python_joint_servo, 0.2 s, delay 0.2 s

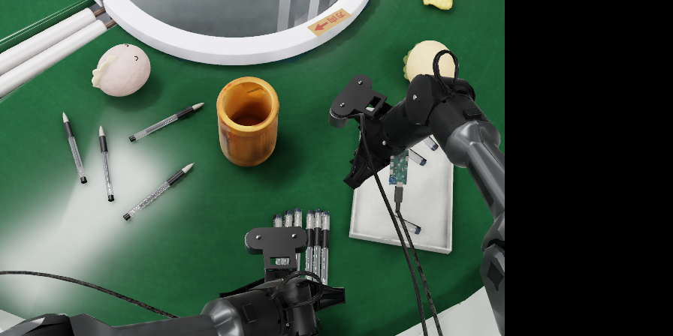R joints 7 115 -85 16 54 -53, 423 -190 75, 17 23 -96, -80 60 0, 25. L joints -68 118 -78 23 48 -83, 224 -62 26, 34 -3 -94, -3 100 -5, 5. Camera 7 -9 850, 45 -1 -89, 0 -100 2
right.servo_j([0.119, 2.007, -1.482, 0.276, 0.941, -0.925])
right.gripper.move(0.025)
left.servo_j([-1.192, 2.063, -1.369, 0.393, 0.837, -1.449])
left.gripper.move(0.005)

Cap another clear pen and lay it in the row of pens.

right.servo_j([0.082, 2.015, -1.471, 0.232, 0.946, -0.912])
right.gripper.move(0.026)
left.servo_j([-1.181, 2.016, -1.336, 0.458, 0.879, -1.465])
left.gripper.move(0.000)
